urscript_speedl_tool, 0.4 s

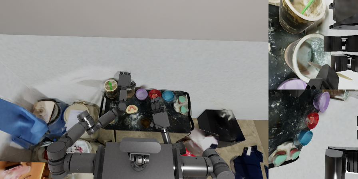R 186 1110 470, 8 75 65, -21 65 -73, 121, tips -60 -29 152, -100 -166 147, -77 -187 143, -6 -90 64. L -37 1142 745, 17 97 15, -38 -7 92, 0, tips -59 101 107, -54 105 106, -24 109 103, -11 105 32. Camera 1335, 1 86 51, 100 -1 0

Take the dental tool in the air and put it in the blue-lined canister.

speedl(in_tool([0.000, 0.000, 0.000, 0.00, 0.00, 0.00]), a=5) # right
rq_move(0) # right
set_thumb([0.000, 0.000, 0.000]) # right
set_index([0.000, 0.000, 0.000]) # right
set_middle([0.000, 0.000, 0.000]) # right
set_ring([0.000, 0.000, 0.000]) # right
speedl(in_tool([0.007, 0.002, 0.033, 0.00, 0.01, 0.00]), a=5) # left
rq_move(255) # left
set_thumb([0.000, 0.000, 0.000]) # left
set_index([0.000, 0.000, 0.000]) # left
set_middle([0.000, 0.000, 0.000]) # left
set_ring([0.000, 0.000, 0.000]) # left
